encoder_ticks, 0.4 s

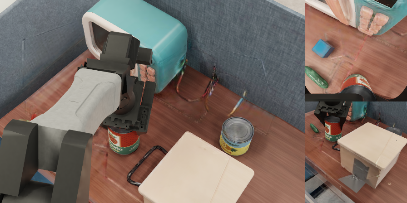R joints 26 96 64 -36 0 -1, 303 151 56, 34 17 -93, 46 -89 0, 61. Camera -11 -175 849, 43 34 -84, 62 -78 0
2349,3139,2774,1643,2046,2039,61

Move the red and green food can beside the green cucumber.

2353,3121,2747,1690,2046,2043,48
